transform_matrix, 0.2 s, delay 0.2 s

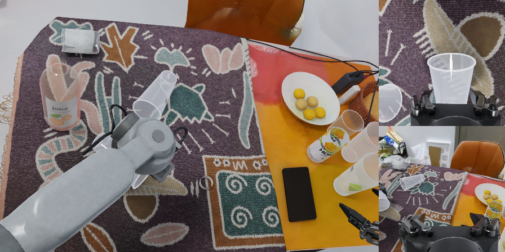R 291 -330 275, 78 22 -59, 27 -96 1, 89. L 485 86 25, 29 -1 -96, -71 66 -22, 71. Camera 146 192 865, 43 -29 -85, -13 -96 26
right matrix: 0.563 0.273 0.780 0.291 0.165 -0.962 0.218 -0.330 0.810 0.005 -0.587 0.275; gripper: 0.089
left matrix: -0.635 -0.714 0.294 0.485 -0.748 0.663 -0.006 0.086 -0.191 -0.224 -0.956 0.025; gripper: 0.071

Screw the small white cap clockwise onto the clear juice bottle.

left matrix: -0.634 -0.716 0.292 0.471 -0.749 0.663 -0.003 0.086 -0.191 -0.221 -0.956 0.057; gripper: 0.089
